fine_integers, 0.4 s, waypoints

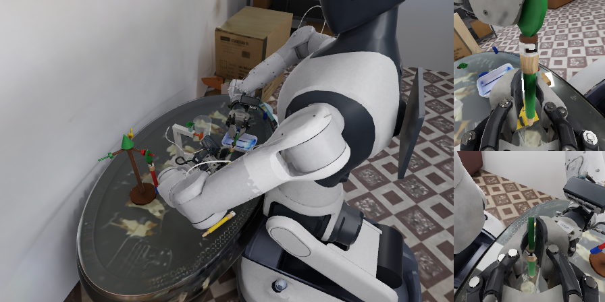R 284 -4 288, -35 92 -18, 89 39 24, 6. L 309 8 204, -39 -92 -2, -90 39 -22, 14. Camera -47 700 958, 34 -64 -69, -89 -47 0
28396,-401,28771,-8669,-16612,-10357,573,30859,813,20353,7754,-15130,10622,1379

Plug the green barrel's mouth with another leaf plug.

28396,-401,28571,-10236,-15654,-12170,0,30682,720,20353,9106,-14188,12579,0
